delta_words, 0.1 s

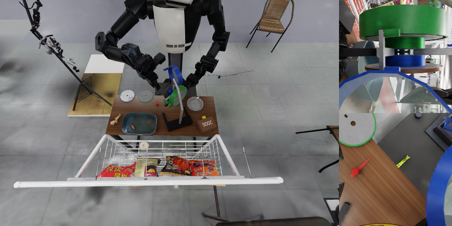R -96 718 560, 14 98 15, 73 0 -68, 28. L 78 785 571, -69 14 -71, -72 0 70, 11. Camera 953, 0 89 46, 100 0 0

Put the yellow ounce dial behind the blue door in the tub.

R right 8 up 58 near 16 tipaway 5 cw 1 tipright 5 close 5 L right 0 tipaway 0 close 11
